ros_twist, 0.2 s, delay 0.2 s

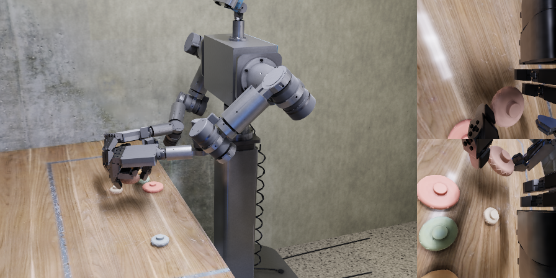R 392 -82 119, 2 42 -91, -89 42 18, 87, tips -105 -30 155, -155 -123 151, -131 -143 152, -51 -80 42, -35 -101 41. L 393 33 111, -3 -13 -99, 93 35 -8, 68, tips -107 43 150, -142 125 144, -109 133 147, -47 84 40, -29 104 40. Base. Head 0 60. Camera 655 1704 878, -30 -89 -34, -95 31 0

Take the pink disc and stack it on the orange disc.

right_twist: {linear: {x: 0.000, y: 0.000, z: 0.000}, angular: {x: 0.00, y: -0.01, z: 0.00}}
right_gripper: {position: 0.085}
right_thumb: {thumb_x: 0.000, thumb_y: 0.000, thumb_z: 0.000}
right_index: {index_x: 0.000, index_y: 0.000, index_z: 0.000}
right_middle: {middle_x: 0.000, middle_y: 0.000, middle_z: 0.000}
right_ring: {ring_x: 0.000, ring_y: 0.000, ring_z: 0.000}
right_little: {little_x: 0.000, little_y: 0.000, little_z: 0.000}
left_twist: {linear: {x: 0.000, y: 0.000, z: 0.000}, angular: {x: 0.00, y: 0.00, z: 0.00}}
left_gripper: {position: 0.062}
left_thumb: {thumb_x: 0.000, thumb_y: 0.000, thumb_z: 0.000}
left_index: {index_x: 0.000, index_y: 0.000, index_z: 0.000}
left_middle: {middle_x: 0.000, middle_y: 0.000, middle_z: 0.000}
left_ring: {ring_x: 0.000, ring_y: 0.000, ring_z: 0.000}
left_little: {little_x: 0.000, little_y: 0.000, little_z: 0.000}
cmd_vel: {linear: {x: 0.000, y: 0.000}, angular: {z: 0.00}}
head: {pan: 0.00, tilt: 0.00}
